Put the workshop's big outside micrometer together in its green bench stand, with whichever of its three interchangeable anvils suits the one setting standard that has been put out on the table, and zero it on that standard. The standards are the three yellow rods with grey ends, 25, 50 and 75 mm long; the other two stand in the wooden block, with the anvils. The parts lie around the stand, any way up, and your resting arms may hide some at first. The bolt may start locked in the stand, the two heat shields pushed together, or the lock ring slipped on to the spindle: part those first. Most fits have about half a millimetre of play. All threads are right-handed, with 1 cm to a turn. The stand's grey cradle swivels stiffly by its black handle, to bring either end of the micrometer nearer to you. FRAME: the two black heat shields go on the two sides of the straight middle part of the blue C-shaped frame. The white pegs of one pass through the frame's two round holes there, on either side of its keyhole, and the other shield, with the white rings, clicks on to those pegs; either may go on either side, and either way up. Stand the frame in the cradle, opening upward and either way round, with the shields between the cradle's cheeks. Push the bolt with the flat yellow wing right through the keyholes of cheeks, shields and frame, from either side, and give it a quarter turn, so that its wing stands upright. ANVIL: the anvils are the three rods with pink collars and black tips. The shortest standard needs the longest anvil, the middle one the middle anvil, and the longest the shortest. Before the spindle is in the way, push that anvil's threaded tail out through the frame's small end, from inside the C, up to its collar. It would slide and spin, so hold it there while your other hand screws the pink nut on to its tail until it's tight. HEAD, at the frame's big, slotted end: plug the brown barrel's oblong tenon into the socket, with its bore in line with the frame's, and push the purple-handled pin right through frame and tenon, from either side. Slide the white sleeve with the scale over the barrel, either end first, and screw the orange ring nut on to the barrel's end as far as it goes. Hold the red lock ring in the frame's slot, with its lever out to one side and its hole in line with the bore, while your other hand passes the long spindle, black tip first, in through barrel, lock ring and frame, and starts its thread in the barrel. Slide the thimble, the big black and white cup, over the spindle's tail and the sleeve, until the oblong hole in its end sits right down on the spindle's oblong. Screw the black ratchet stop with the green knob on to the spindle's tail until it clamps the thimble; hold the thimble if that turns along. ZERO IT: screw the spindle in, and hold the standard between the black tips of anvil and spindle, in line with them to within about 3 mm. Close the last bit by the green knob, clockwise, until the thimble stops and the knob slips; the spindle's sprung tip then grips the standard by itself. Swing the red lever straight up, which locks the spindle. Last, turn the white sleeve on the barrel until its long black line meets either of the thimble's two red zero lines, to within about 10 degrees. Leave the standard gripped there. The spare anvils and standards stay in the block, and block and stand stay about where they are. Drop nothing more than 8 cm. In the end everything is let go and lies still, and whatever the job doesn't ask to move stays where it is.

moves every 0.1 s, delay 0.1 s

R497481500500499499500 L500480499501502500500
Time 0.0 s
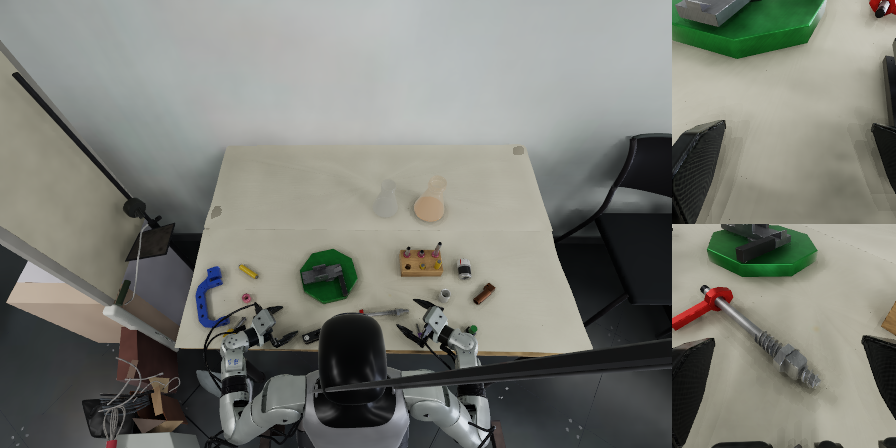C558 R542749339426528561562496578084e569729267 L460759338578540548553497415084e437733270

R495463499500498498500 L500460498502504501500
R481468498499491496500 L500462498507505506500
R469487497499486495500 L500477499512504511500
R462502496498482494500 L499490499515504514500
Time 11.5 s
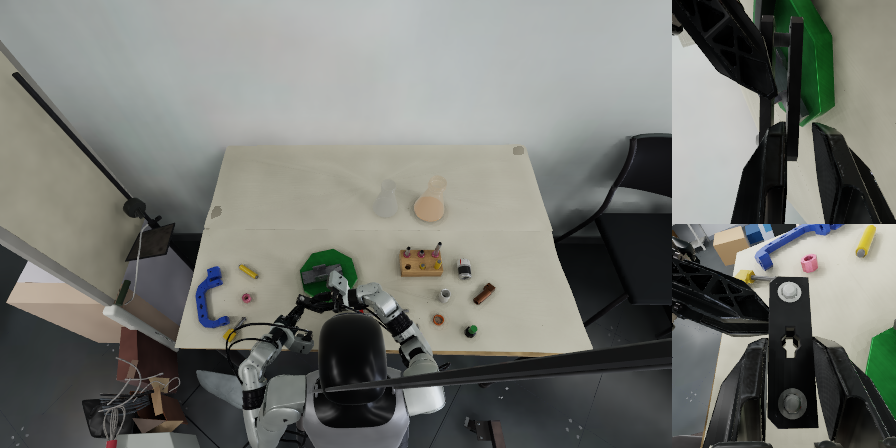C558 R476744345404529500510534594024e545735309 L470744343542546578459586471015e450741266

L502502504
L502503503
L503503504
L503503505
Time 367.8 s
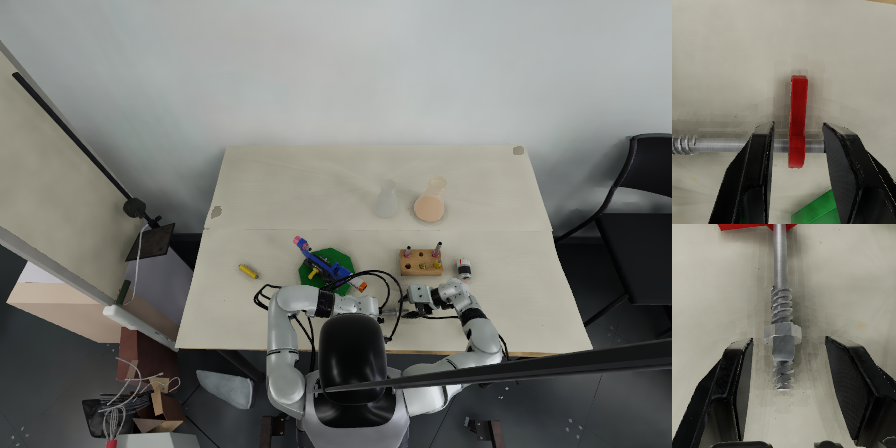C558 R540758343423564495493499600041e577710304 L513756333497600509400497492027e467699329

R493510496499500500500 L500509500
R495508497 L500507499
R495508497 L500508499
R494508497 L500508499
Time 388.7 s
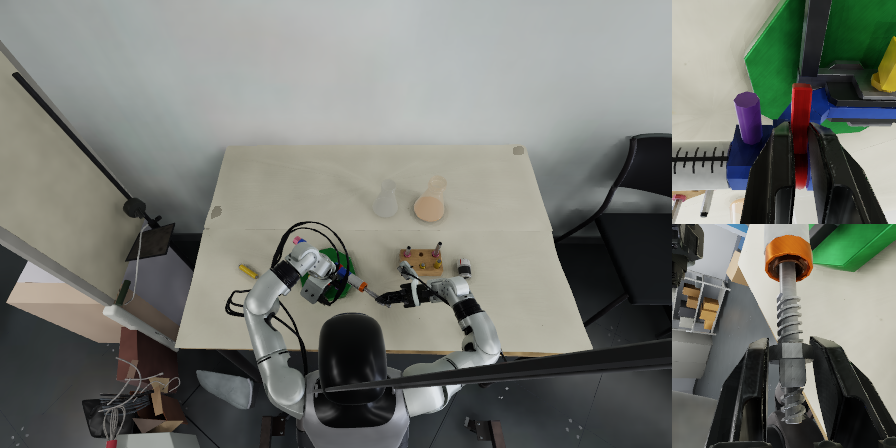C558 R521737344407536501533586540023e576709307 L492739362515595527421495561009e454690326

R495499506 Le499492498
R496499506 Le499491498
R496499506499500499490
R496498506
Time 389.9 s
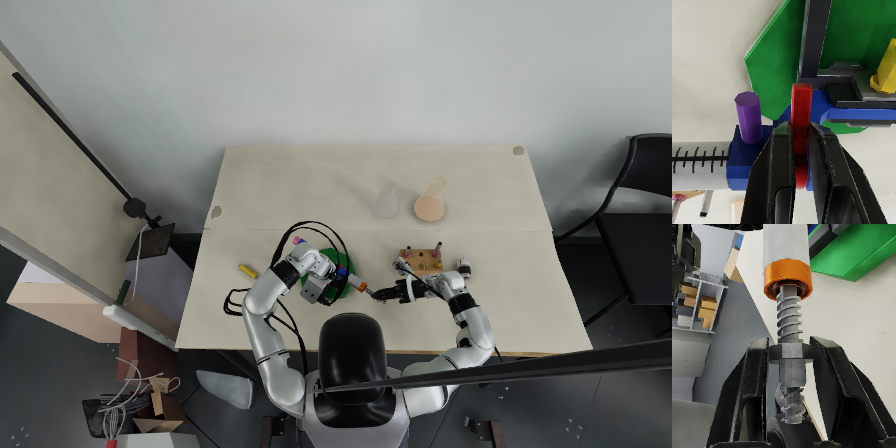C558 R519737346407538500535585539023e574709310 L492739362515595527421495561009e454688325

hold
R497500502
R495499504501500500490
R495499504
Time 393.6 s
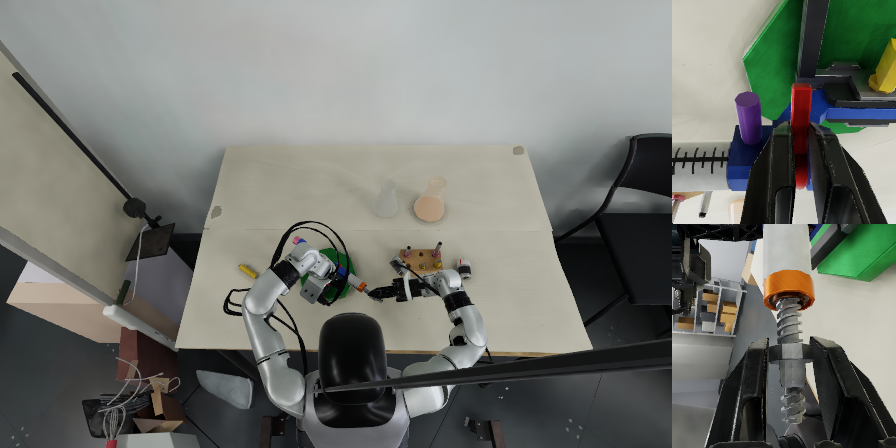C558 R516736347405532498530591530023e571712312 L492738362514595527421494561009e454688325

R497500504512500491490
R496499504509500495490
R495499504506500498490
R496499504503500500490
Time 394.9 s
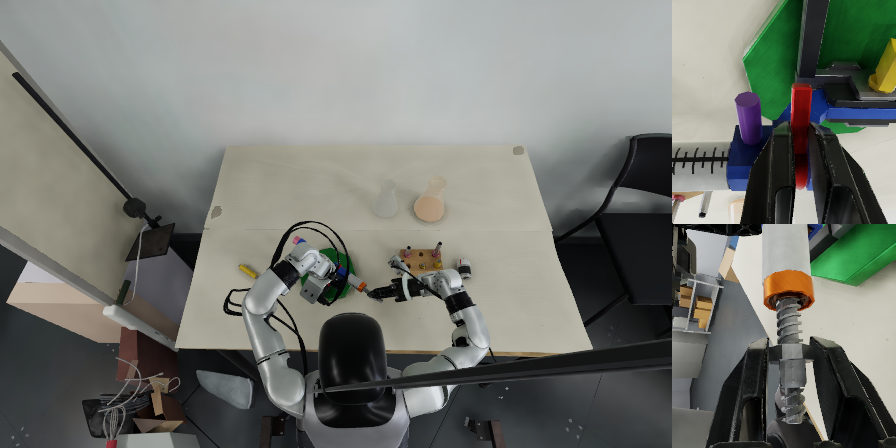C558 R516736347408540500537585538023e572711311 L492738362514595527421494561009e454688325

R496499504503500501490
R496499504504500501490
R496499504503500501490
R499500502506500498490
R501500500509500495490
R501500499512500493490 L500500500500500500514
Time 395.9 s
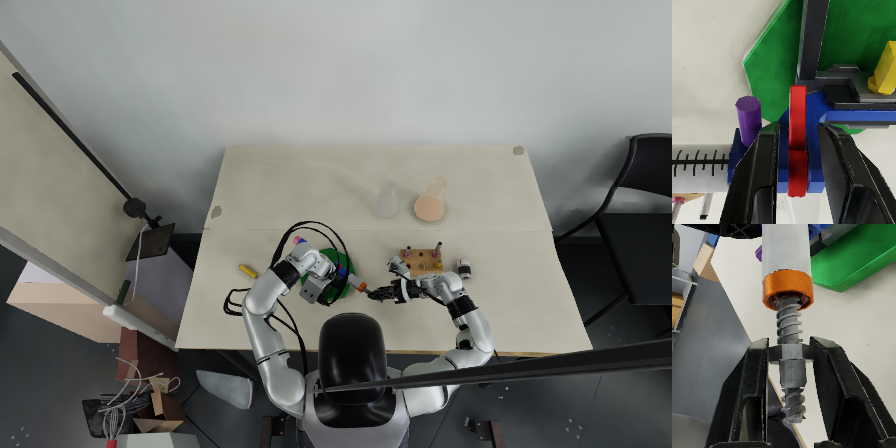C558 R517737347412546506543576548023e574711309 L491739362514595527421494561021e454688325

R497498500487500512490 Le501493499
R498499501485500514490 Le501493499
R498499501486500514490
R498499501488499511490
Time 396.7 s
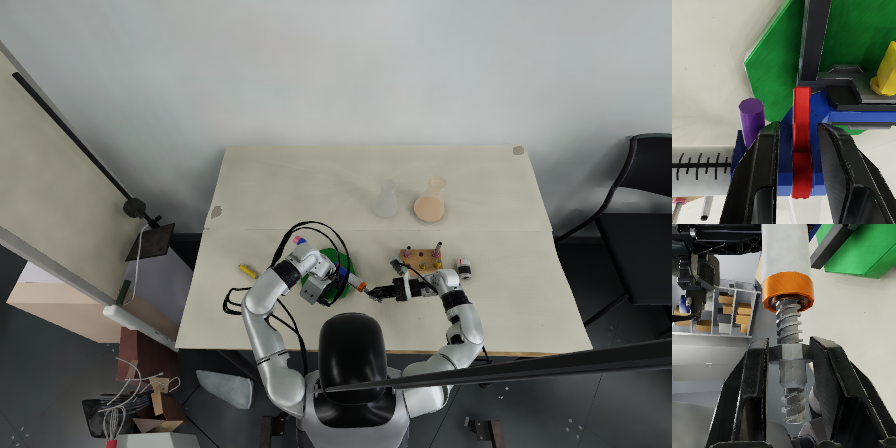C558 R516736347404528496526593525023e570712313 L492739361514595527421494561021e454687325

R497500503512500492490
R496500503508500496490
R496500503505500498490
R496500503503500500490
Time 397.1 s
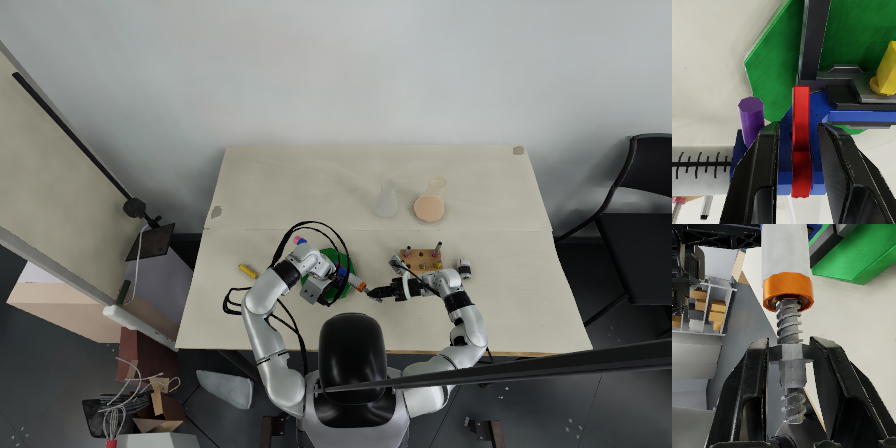C558 R516736347407536499533588533023e571711312 L492739362514595527421494561021e454687325

R496499502
R497500502
R497500502
R497500503
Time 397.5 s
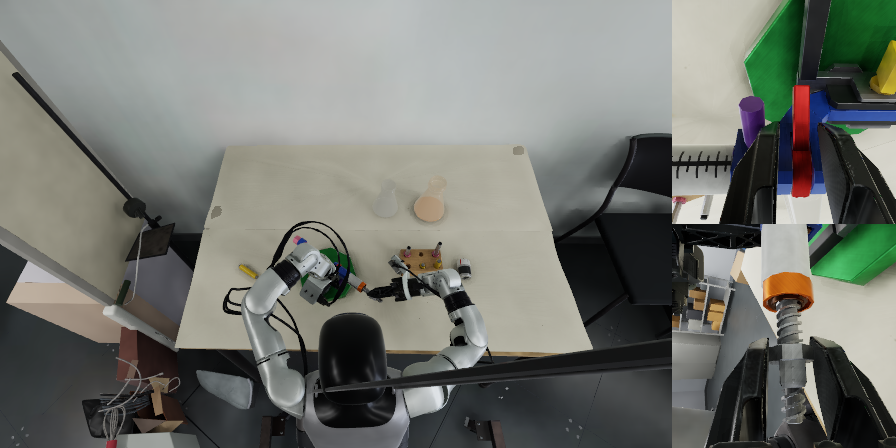C558 R516736347407536499534588534023e571711312 L492739362514595527421494561021e454687325

R497500503
R497500502
R497500503
R497500503
R497500502
R497500503
R498500501501500500490
R500500500
R500500500500500500514
R500500500500500500514
R500500500500500500511
R500502499
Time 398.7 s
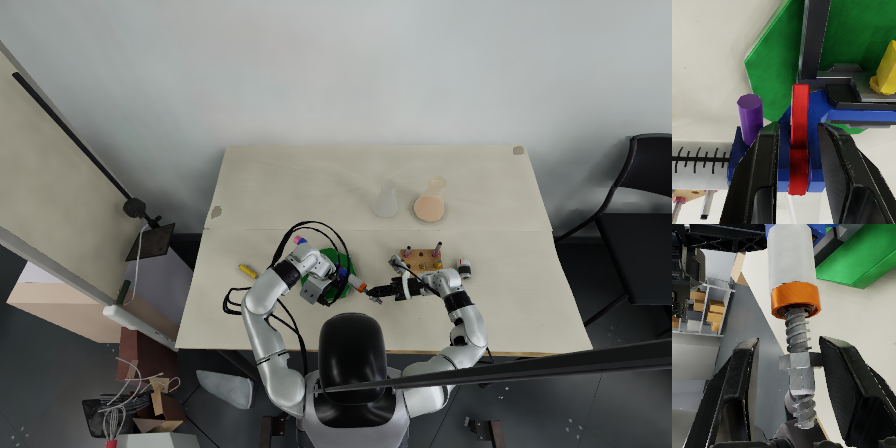C558 R516736348407536500533588535034e571711312 L492739362514595527421494561021e454687325

R500502499
R500502498
R500502499
hold
hold
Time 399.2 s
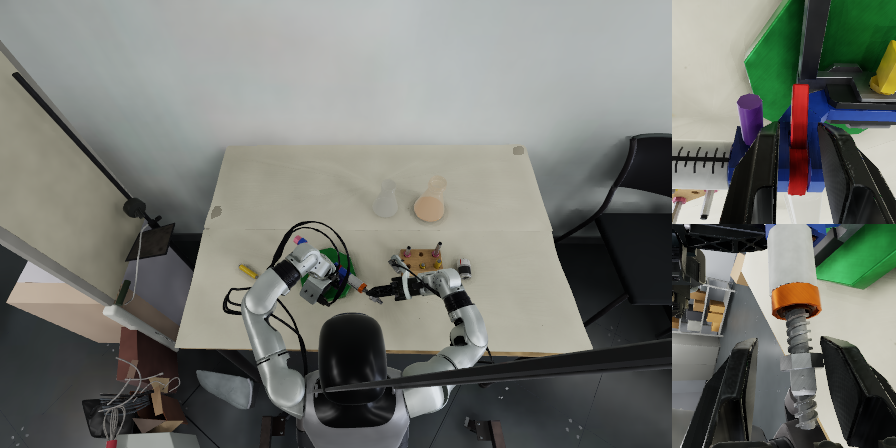C558 R516736348407536500533588534035e571711312 L492739362514595527421494561021e454686325

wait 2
R500501499500500500505 L499492498
L497485496
L497487495
R501499501502503501500 L497490495
R501499501503506502500 L498491495
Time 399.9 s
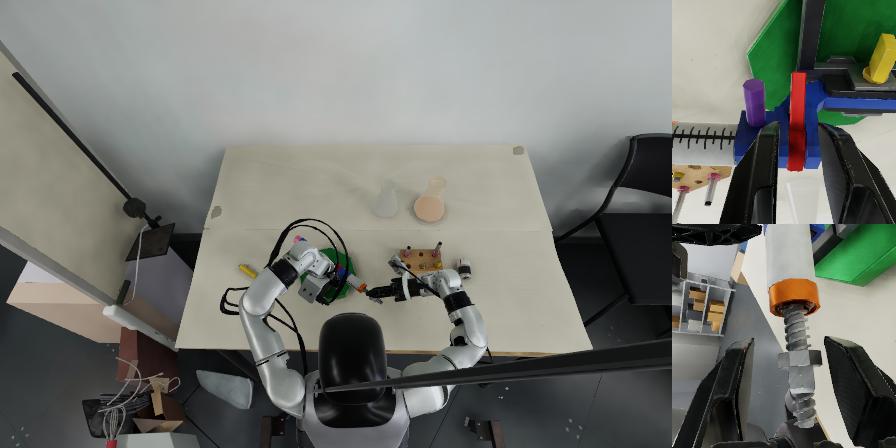C558 R516737348407536500534588534040e572712311 L491734361515595527421495561021e453684324

R500496501504508504500 L497491496
R500494503505507504500 L497493496
R500493503505506503500 L498494496e500490496
R501494503506510504500 L499497497e501490496
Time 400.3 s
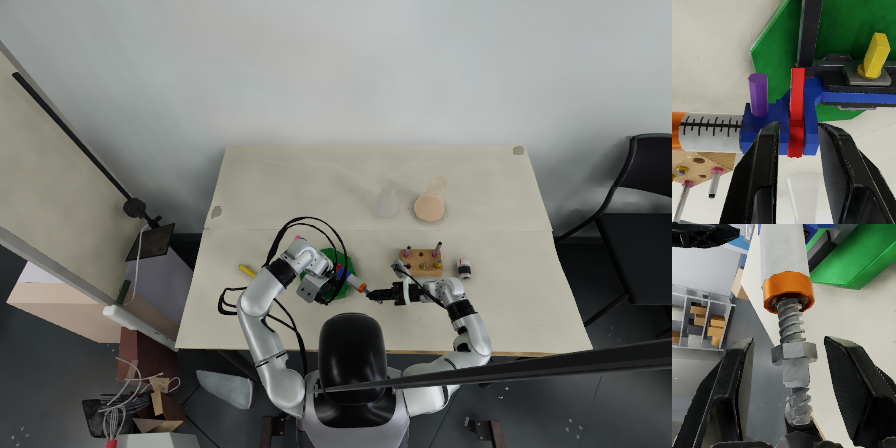C558 R516737347406533508534588534040e574715306 L490731360514595528421494561021e453682323

R501494503508515506500e504519473
R501492504510517508500e501524469 L499504499
R501488506512518508500
R502489507512518507500
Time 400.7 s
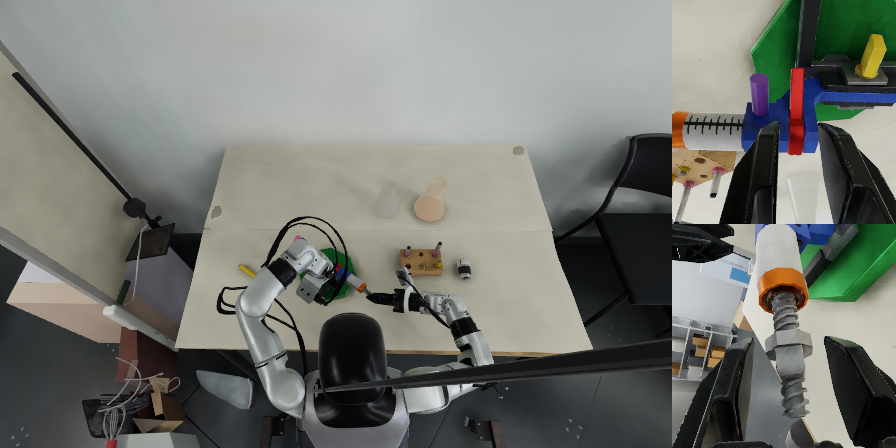C558 R516738347407526526534588533040e575721297 L490730359514595527421494561021e453679322

R501490505511518507500
R502491504511518507500
R503493503511518506500e484523470
R503495503510518505500e479524471
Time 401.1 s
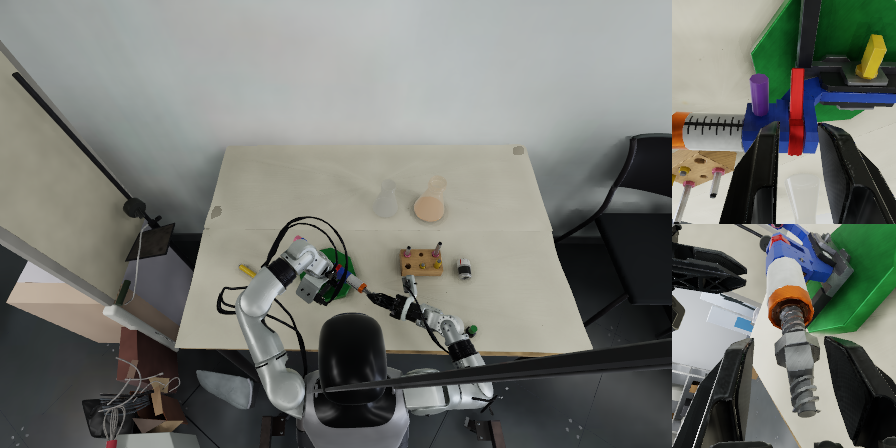C558 R516736348413513548532588535040e573727286 L490730359514595527421494561021e453679322

R503496503510518504500
R503498501521511490500 Le501494498
R501498500531504477500 Le501494498
R499499499537500467500
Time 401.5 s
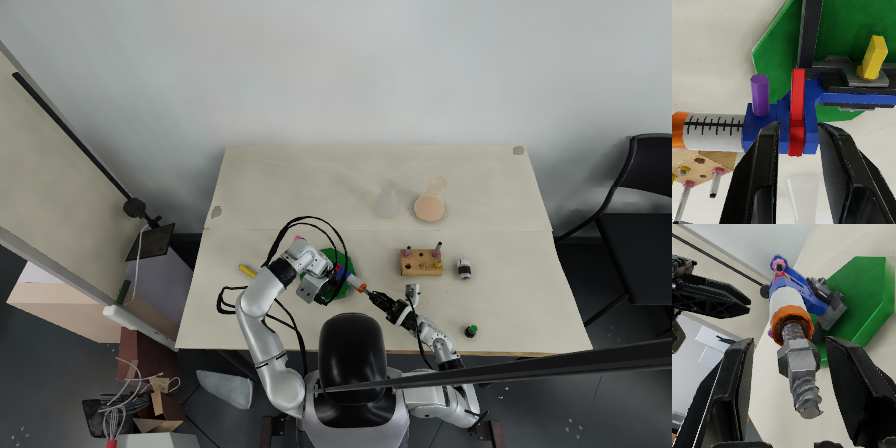C558 R517735349423503564540581544040e567734278 L490730359514595527421495561021e453679322

R497501497537499466500
R497501496538499465500
R496501496538498465500
R496501495538498465500
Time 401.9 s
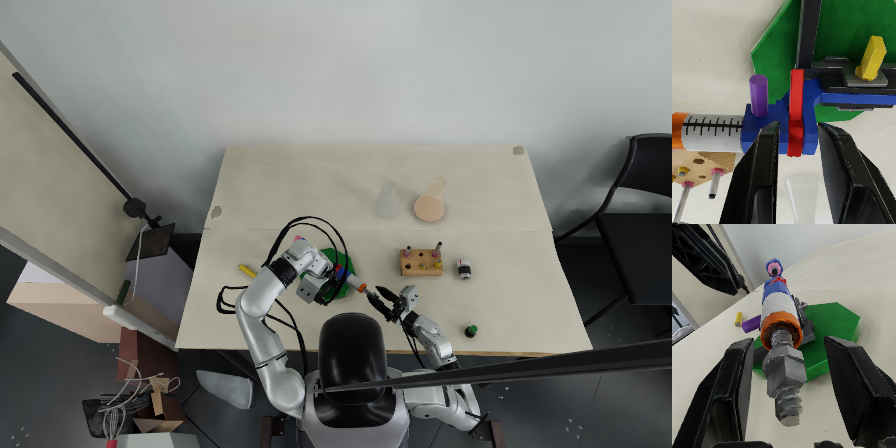C558 R518735350425502566563533570040e567734276 L490730359514595527421494561021e453678322

R496502495537498465500
R497504495537498465500
R496503495537498465500
R496503495537498465500
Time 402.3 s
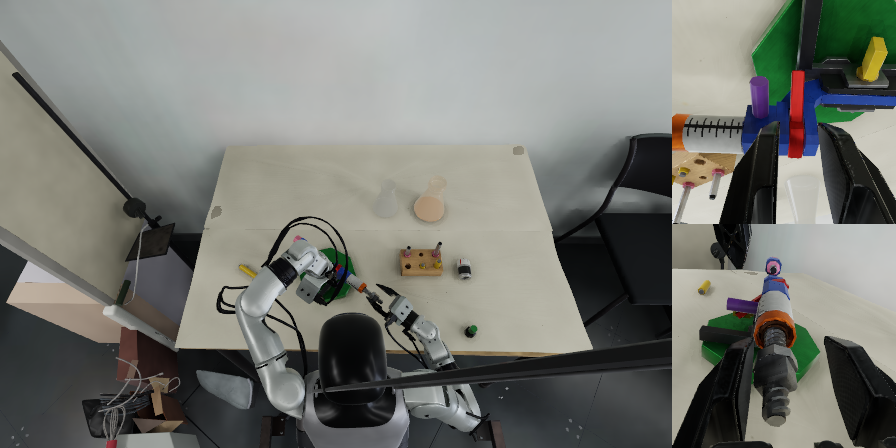C558 R518734350425501566564473572040e567734276 L490731359514595527421495561021e453678322

R496503495537498465500
R496503495537498465500
R497503496537498465500
R497503496536498465500
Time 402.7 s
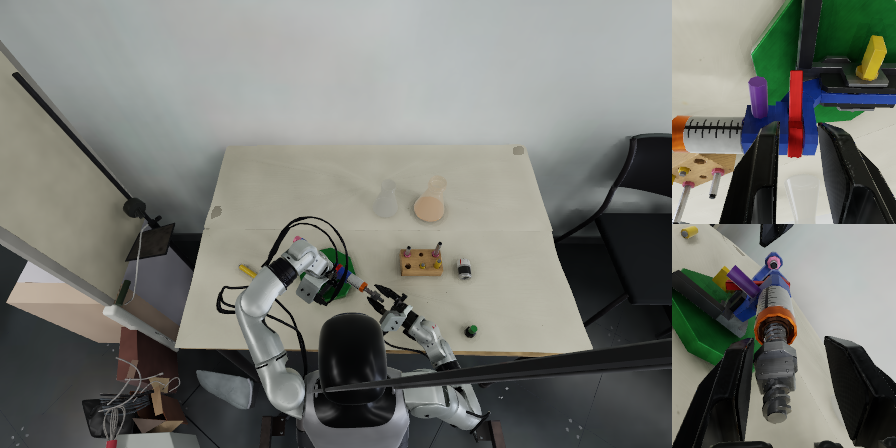C558 R518734350425500566542422547040e567733277 L490730359514595527421494561021e453678322

R497504496536498465500 Le501495498
R498504497536498465500 Le501495498
R498503497537498465500
R497502496537498465500
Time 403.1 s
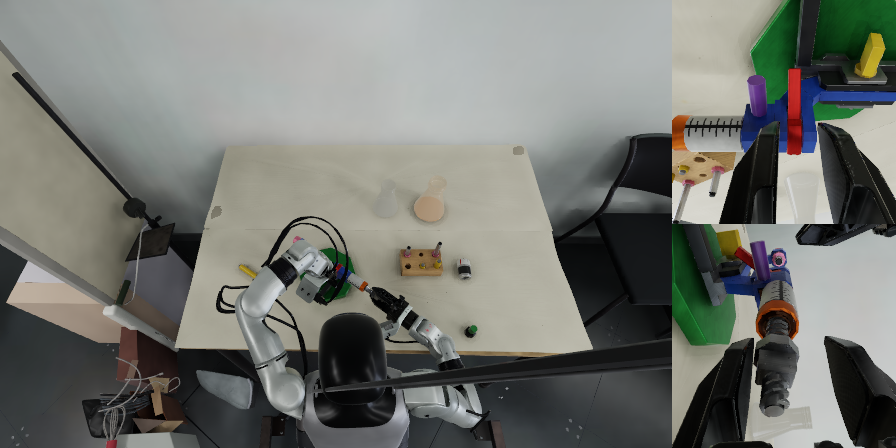C558 R518735350425500566504400505040e568733278 L490730359514595527421494561021e454677322

R497502496537498465500
R498502497524499477500
R499502497511499489500
R499501497503499497500
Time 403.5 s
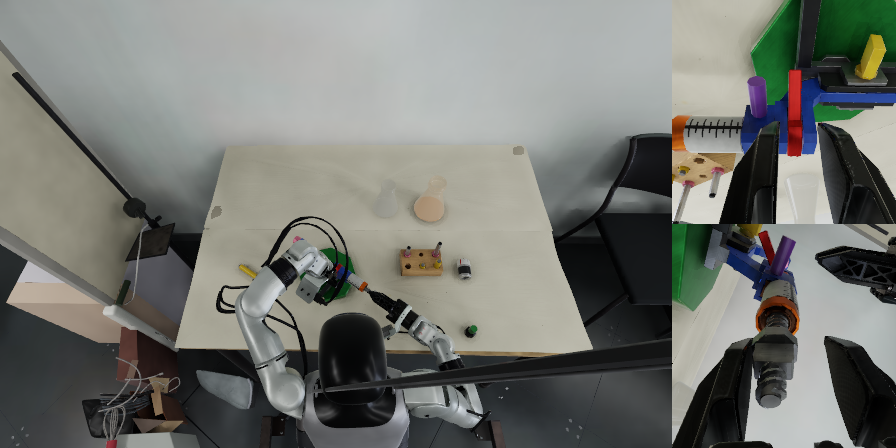C558 R518735350423500564472410468040e568733278 L490730359514595527421494561021e454677322

R498501497
R498502497
R498502497
R498501497
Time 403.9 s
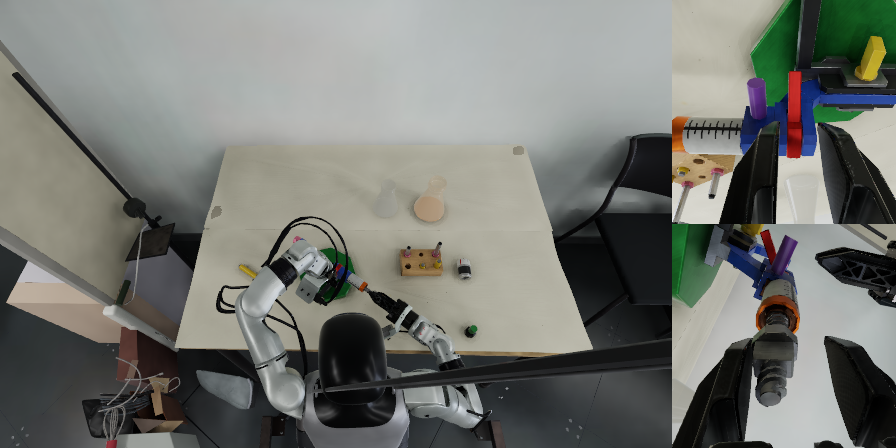C558 R518735350423500564471411466040e568733278 L490730359514595527421494561021e454677322

R499501498
hold
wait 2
R504504499501499502500
R508506498502499503500
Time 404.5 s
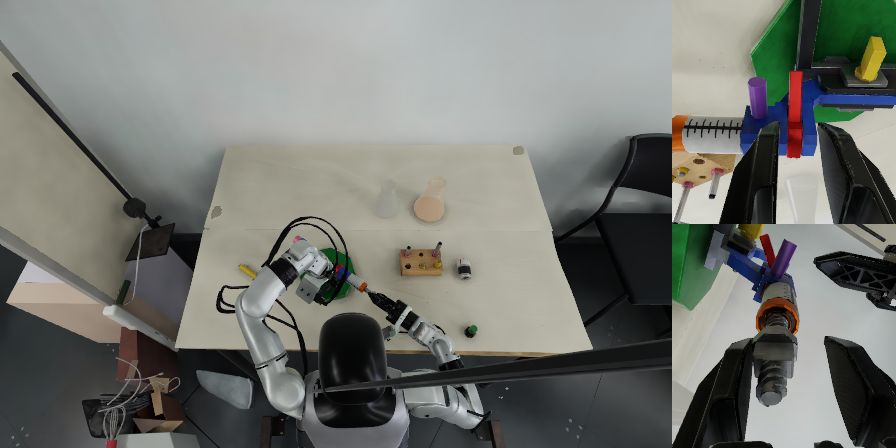C558 R517735349423500563472411465040e568733277 L490730359514595527421494561021e454677322

R509507499502499503500
R504504502
R499502504
R497501504
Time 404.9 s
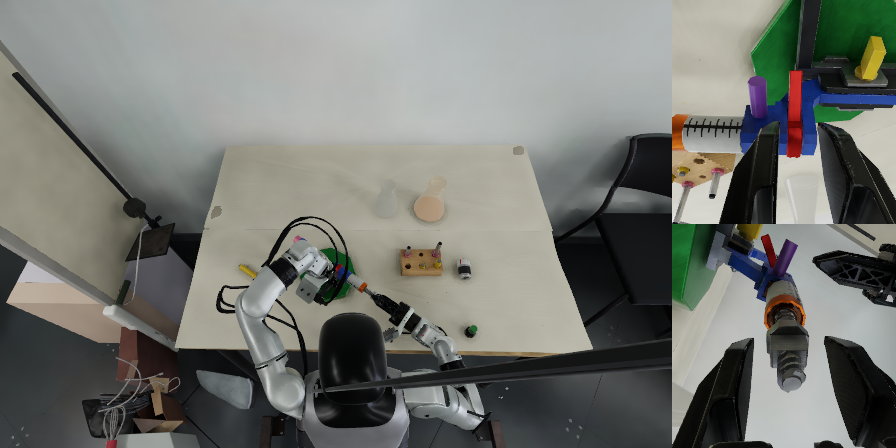C558 R519737348422496562475410463040e569732277 L490730359514595527421494561021e454677322

R498501504
R500501503
R500501503
R500501502500501500460
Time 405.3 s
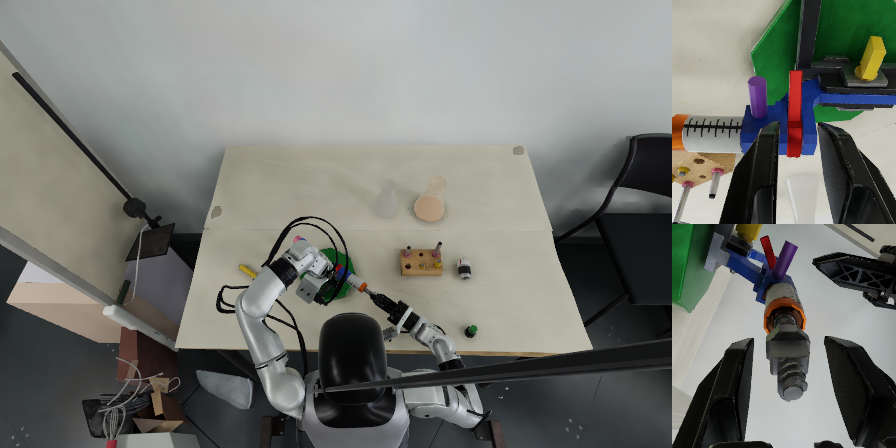C558 R518737349421496562475411463040e568733278 L490730359514595527421494561021e454677322

R501500502500501500460
R501500502500501500476
R501500502500501500478
R501500501500501500478
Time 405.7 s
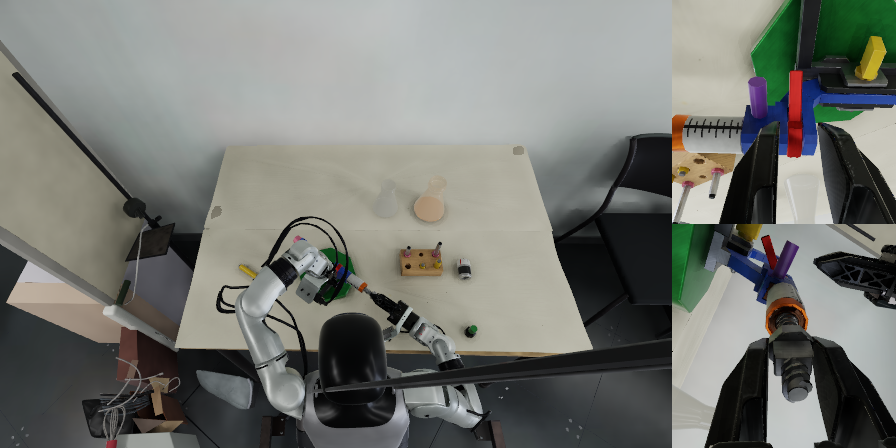C558 R518737349422496562475411463023e568733278 L490730359514595527421494561021e454677322

R501500501500500500478
R498500503
R496500504
R496500503
R498500501488500509490
R498500501477499519490
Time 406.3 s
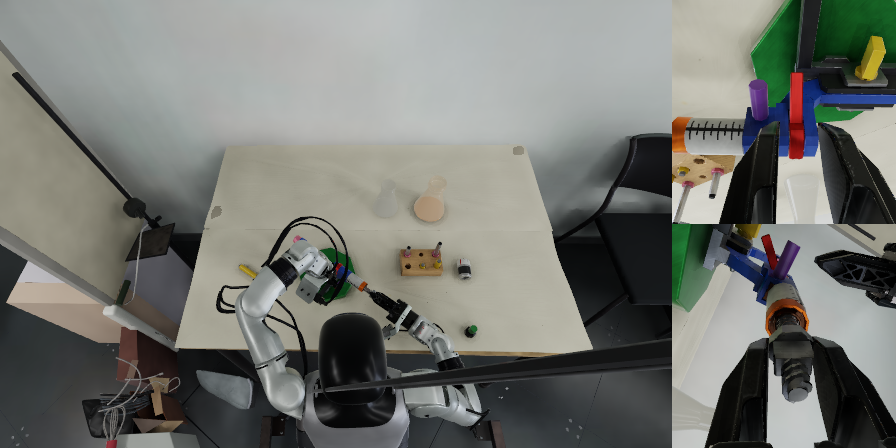C558 R518736350422496562476410464023e568733279 L490730359514595527421494561021e454677322

R497500500470498526490
R497500500468498528490
R497500500468498528490
R497500500468498528490
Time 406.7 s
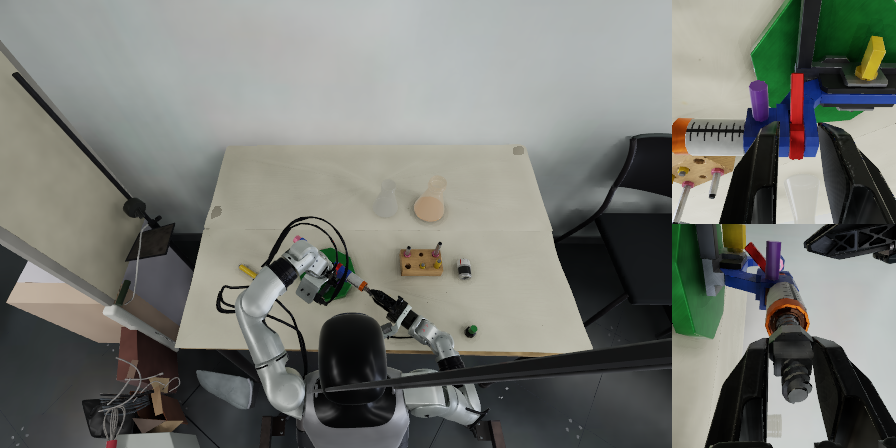C558 R518737350423496563503400497023e568733280 L490730359514595527421494561021e454677322

R498500500468498528490
R498499500468498529490
R498499500468498529490
R498500500467498528490
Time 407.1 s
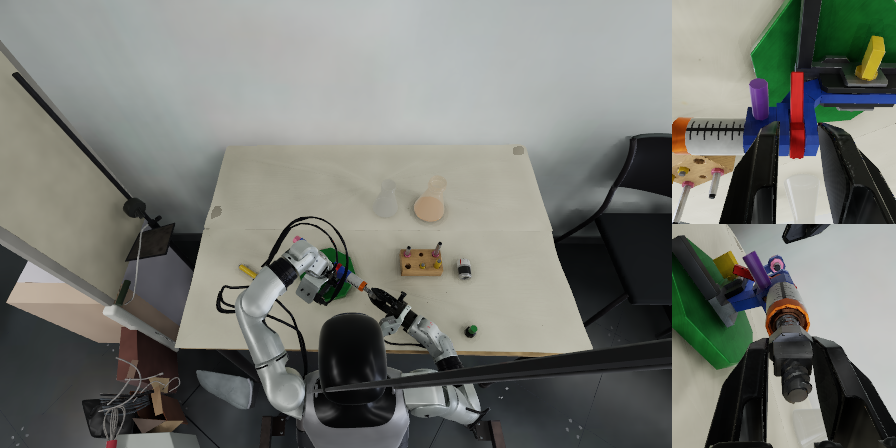C558 R517737350423497564533412535023e568733280 L490730359514595527421494561021e454677322

R498500500467498529490
R498500499467499529490
R498500499468499528490
R498500500468499528490
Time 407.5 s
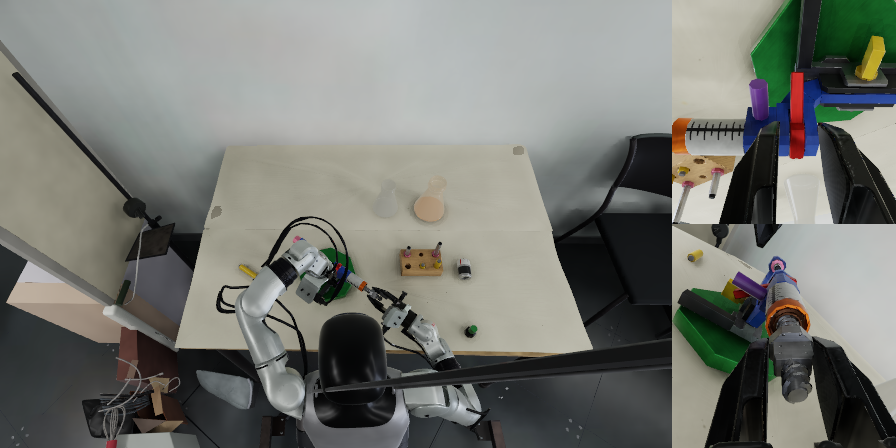C558 R517737350423497564556448564023e568733279 L490730359514595527421494561021e454677322

R499500500468498528490
R499500500467498529490
R498500499467498529490
R498499499468499528490
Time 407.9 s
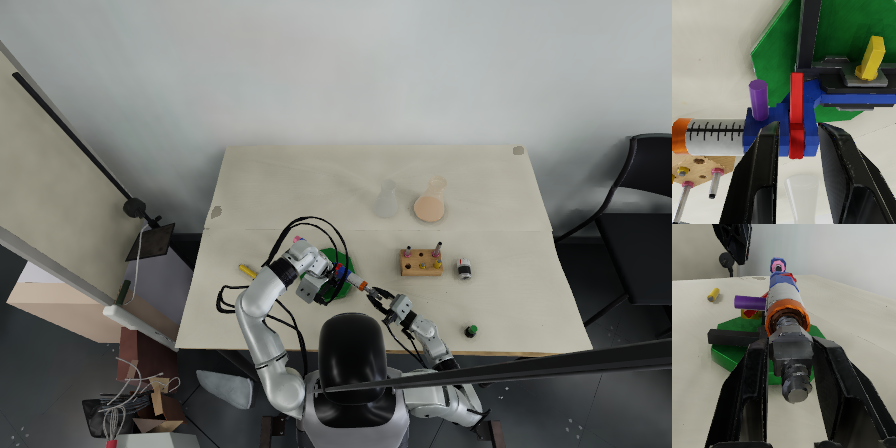C558 R517737351423498564564496577023e568733279 L490730359514595527421494561021e454677322

R498499499468499528490
R498499500468498528490
R498499500468498529490
R498498500468498528490
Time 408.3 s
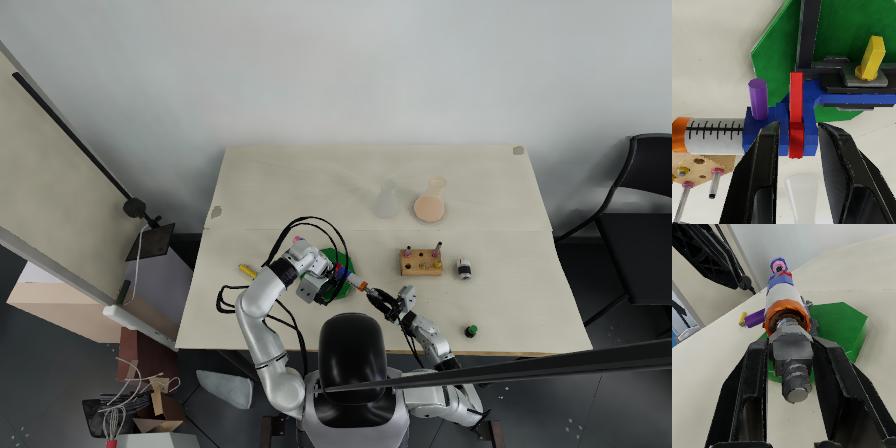C558 R517737350423499564556546569023e568733279 L490730359514595527421494561021e454677322

R499498500468499528490
R499499500468499528490
R499499500479499519490
R499498501491499509490
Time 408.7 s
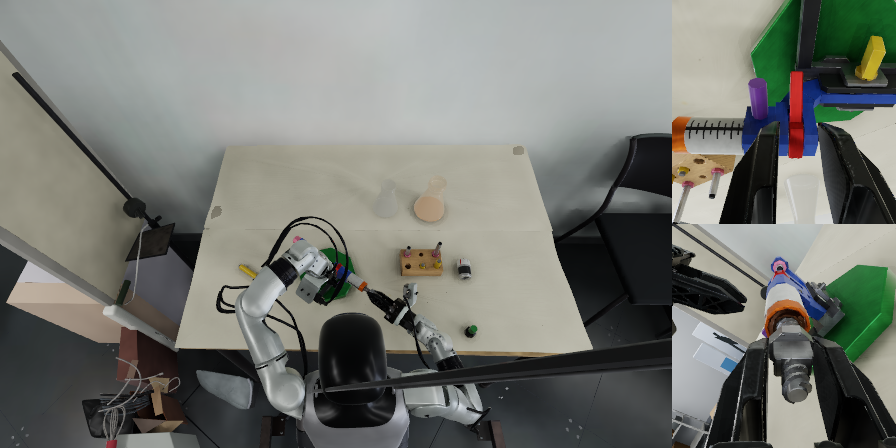C558 R516737350422499563535583544023e568733280 L490730359514595527421494561021e454677322

R499498501498500502490
hold
hold
hold
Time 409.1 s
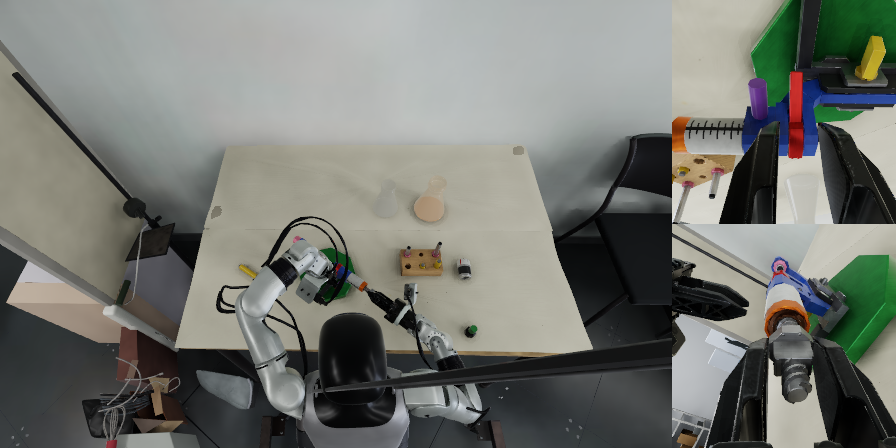C558 R516737350422499563531586540023e568733280 L490730359514595527421494561021e454677322

hold
hold
hold
hold
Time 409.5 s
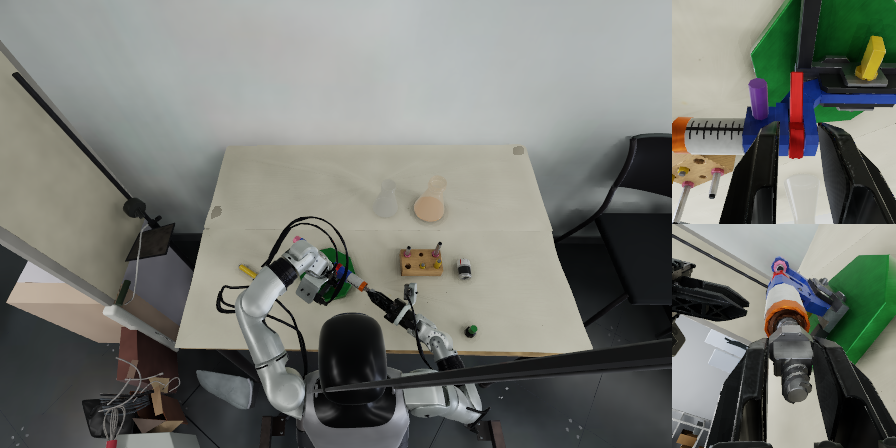C558 R516737350422500563532586540023e568733280 L490730359514595527421494561021e454677322

R500499500500500501518
R500499500500500501518
R500499500500500500514
hold
hold
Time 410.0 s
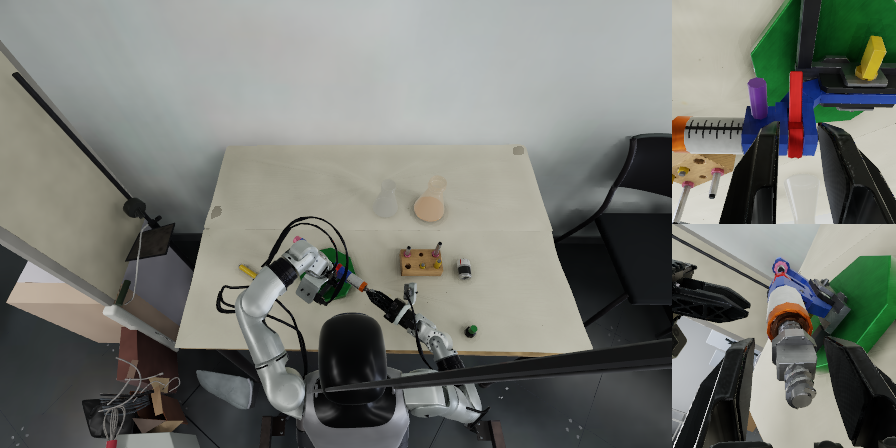C558 R516737351422499563531586540039e568733280 L490730359514595527421494561021e454677322

hold
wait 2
R501501499500499499500
R501501500513499488500
R501501500527500476500
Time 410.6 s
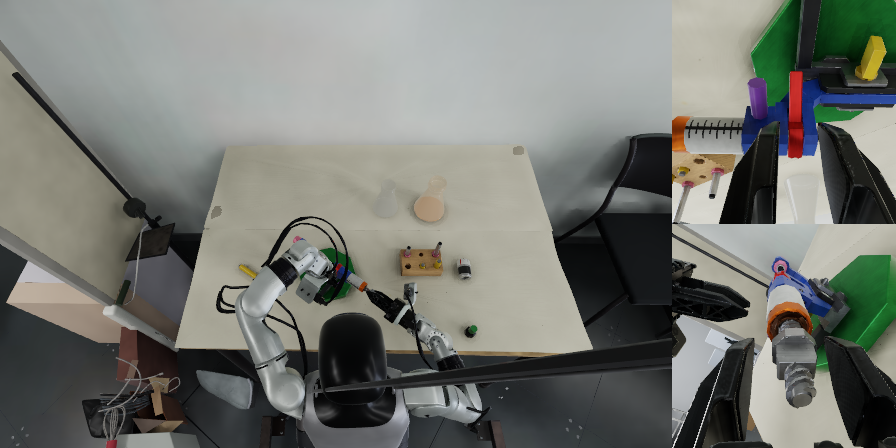C558 R516736350422499563532585541039e568733280 L490730359514595527421494561021e454677322

R501501501537501467500
R500501500540501466500
R500501500540501465500
R500501499540501465500
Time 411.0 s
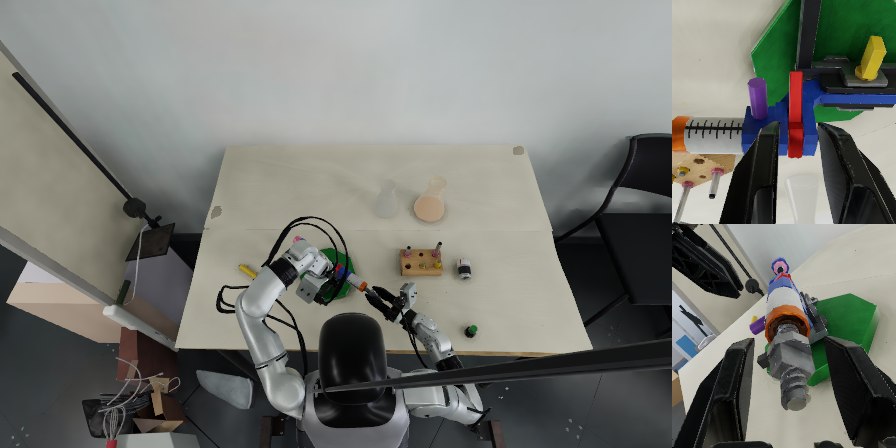C558 R517736351422499563555547569039e568733280 L490730359514595527421494561021e454677322

R500501499540501465500
R500502499540501465500
R499502498540501466500
R498502498539501466500
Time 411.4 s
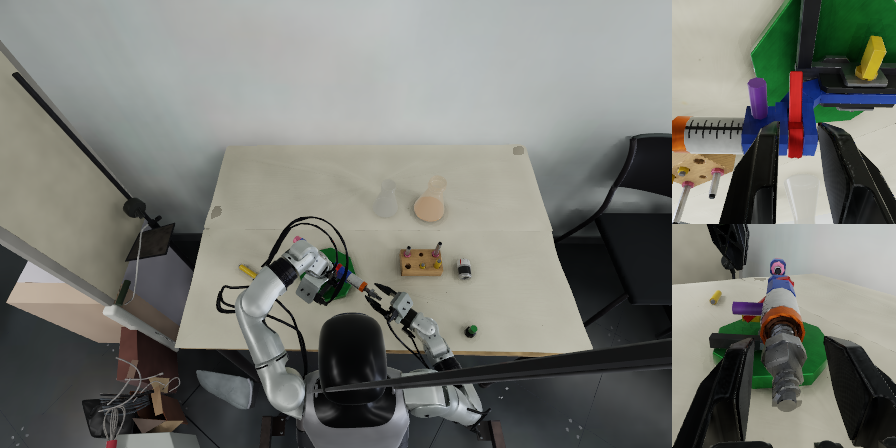C558 R517736351423499563563485576039e568733279 L490730359514595527421494561021e454677322

R498502498539501466500
R498502498540500466500
R499502499540500466500
R499502499539501466500
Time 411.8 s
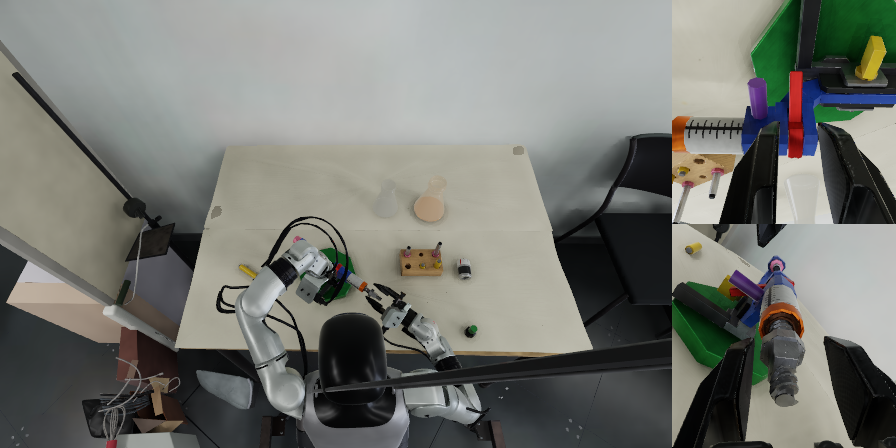C558 R517736351423497563547430554039e568733280 L490730359514595527421494561021e454677322

R499502499539501466500
R499502499539501466500
R498502498539500465500
R498501498539500466500
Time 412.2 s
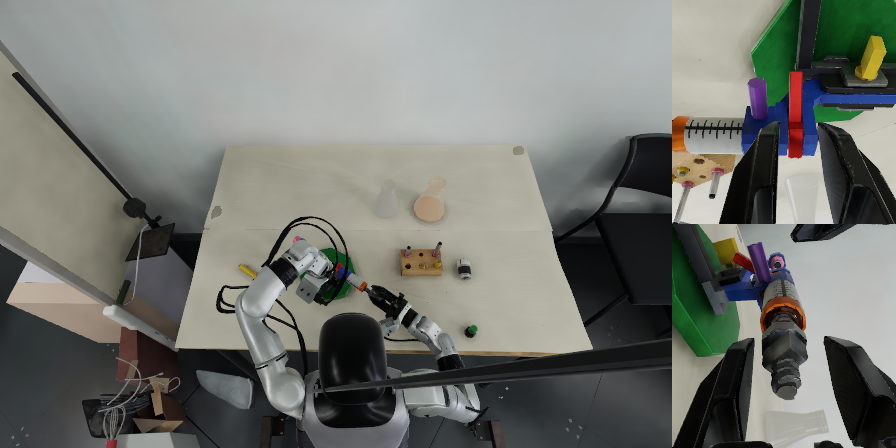C558 R517736351423497563512401510039e568734281 L490730359514595527421494561021e454677322

R499502499539501466500
R500503500539502466500
R500502500526501478500
R499502500512500489500
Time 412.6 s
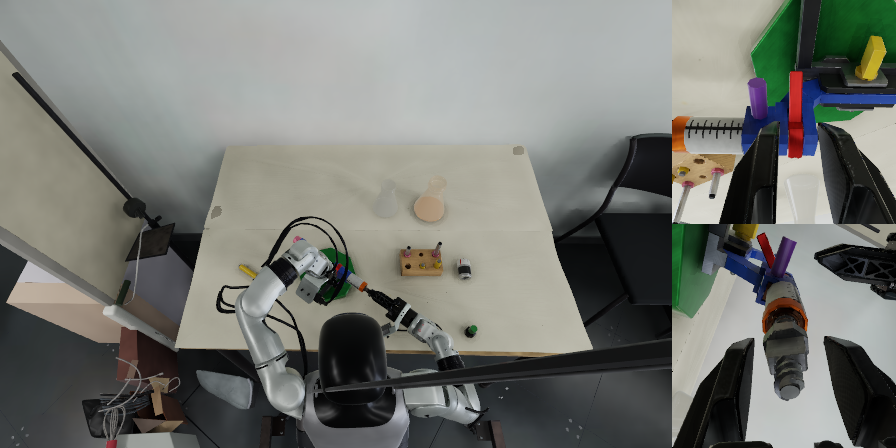C558 R517736351422497562476410465039e568733280 L490730359514595527421494561021e454677322

R499502499502500497500
hold
hold
R500502500
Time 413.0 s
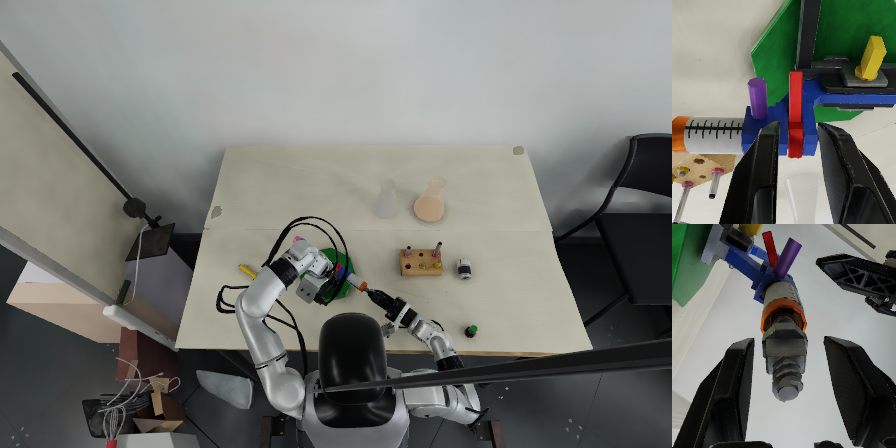C558 R517736351421497562471414459039e568733280 L490730359514595527421494561021e454677322

R500502500
R500502500
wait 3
R500501500501500501500
R500501499
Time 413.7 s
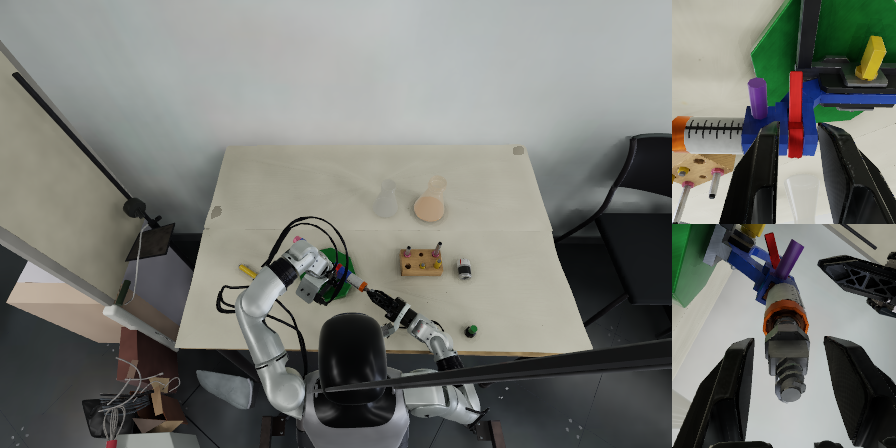C558 R517736351421497562471414459039e568734280 L490730359514595527421494561021e454677322

hold
hold
R500500500500500501461
R500500500500500501461
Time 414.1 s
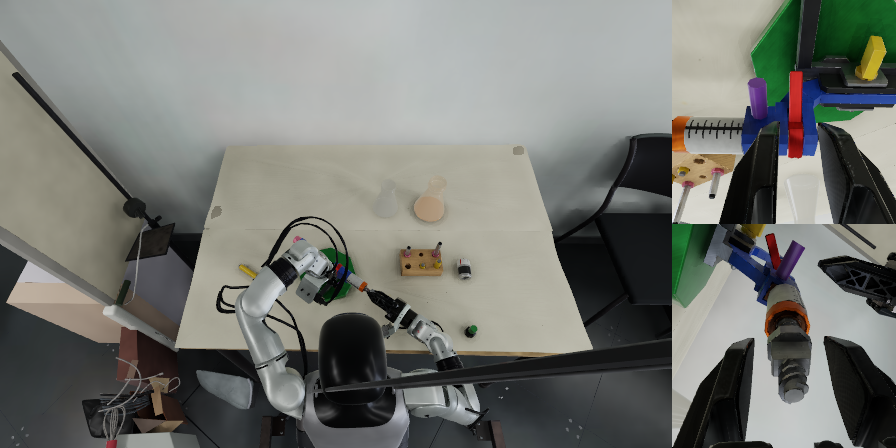C558 R517737351422497562471414458032e567734280 L490730359514595527421494561021e454677322

R500500500500500501476
R500500500500500501478
R500500500500500500478
R500500500500500500478
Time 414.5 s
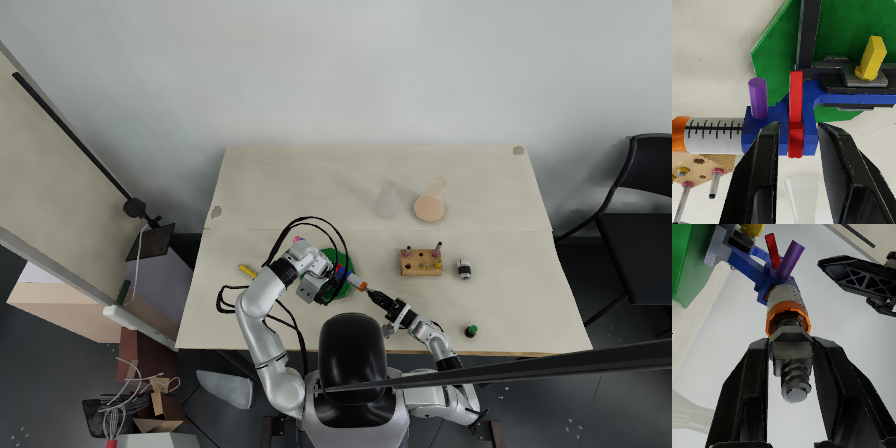C558 R517737351422496562472414459022e567734279 L490730359514595527421494561021e454677322

R500499500489500509490
R499499501478499519490
R499499501470499526490
R500499501468499528490
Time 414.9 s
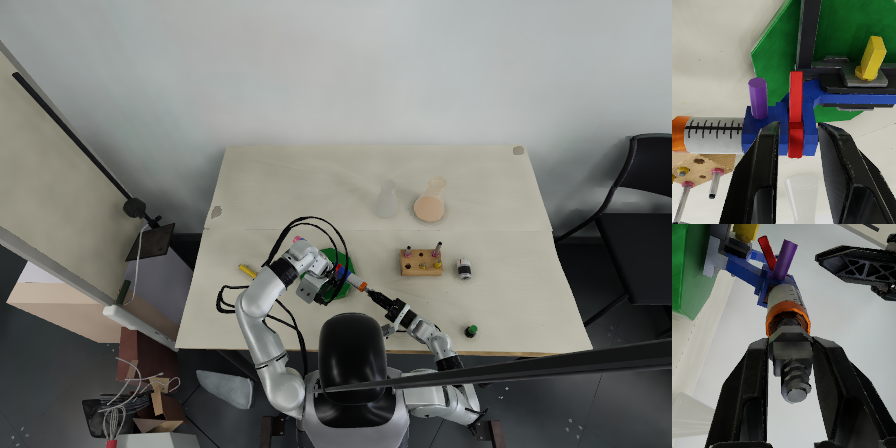C558 R517737351422496562483405473023e567734280 L490730359514595527421494561021e454677322

R500499501468499528490
R500499501468498528490
R500499501468498528490
R500499501468498528490
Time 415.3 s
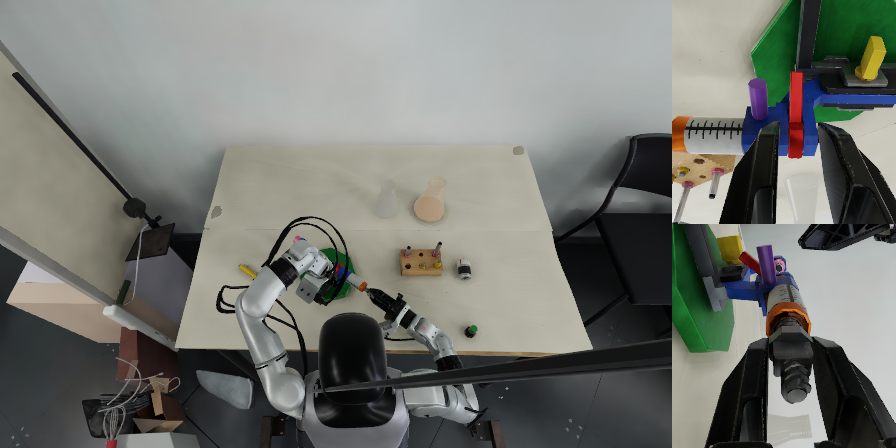C558 R516737351423496563515402512023e567734280 L490730359514595527421494561021e454677322

R500499501468498528490
R500499501468498528490
R500500501468499528490
R500500501468499528490
